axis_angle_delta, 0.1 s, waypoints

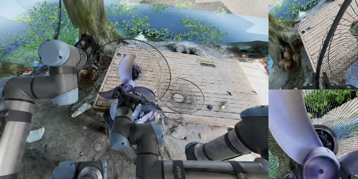R 391 64 543, 99 1 -14, -5 -92 -38, 65. L 462 249 645, 74 0 -68, -40 -81 -43, 15. Camera -55 1 1068, 63 4 -77, 8 -100 1

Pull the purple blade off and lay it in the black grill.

right position: -4.4 -2.5 -2.1; rotation: 0.10 0.97 -0.24 8.9; gripper: 4.8
left position: -0.3 0.0 0.2; rotation: -0.36 -0.42 -0.83 0.5; gripper: 4.0
